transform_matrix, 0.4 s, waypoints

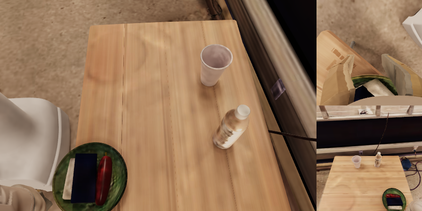R 267 -317 39, 0 0 -100, -67 74 0, 76. Camera 540 -360 680, 3 46 -89, 100 -8 -1
matrix: -0.743 -0.670 0.000 0.267 -0.670 0.743 -0.005 -0.317 0.003 -0.004 -1.000 0.039; gripper: 0.076

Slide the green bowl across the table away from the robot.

matrix: -0.741 -0.672 -0.002 0.283 -0.672 0.741 -0.002 -0.300 0.003 0.000 -1.000 0.031
